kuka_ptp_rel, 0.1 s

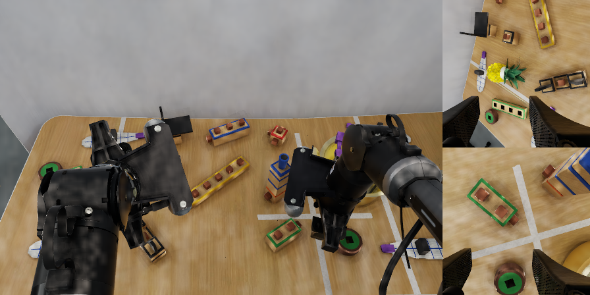R joints 0 79 -45 5 59 -74, 221 -134 93, 4 9 -99, 96 -28 2, 60. L joints 4 43 -44 1 55 75, 220 183 220, 57 9 -82, -76 -32 -57, 49. Camera -51 43 661, 60 0 -80, 0 -100 0

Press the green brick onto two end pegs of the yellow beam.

R: PTP_REL {A1 4.65, A2 0.75, A3 0.32, A4 -2.55, A5 -0.62, A6 -1.11}
R: GRIP(61.0)
L: PTP_REL {A1 1.10, A2 -0.50, A3 0.34, A4 -0.53, A5 0.12, A6 0.15}
L: GRIP(50.1)
